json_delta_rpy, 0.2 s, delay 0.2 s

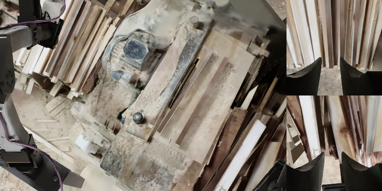R 265 -273 514, 51 -6 -86, -11 -99 0, 29. L 374 516 299, 52 13 -85, 14 -99 -6, 32. Camera 73 -29 1392, 25 15 -96, 52 -86 0

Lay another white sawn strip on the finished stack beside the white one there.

{"left": {"position": {"x": -3.4, "y": -26.4, "z": 36.0}, "rotation": {"roll": -0.5, "pitch": 0.2, "yaw": -0.7}}}
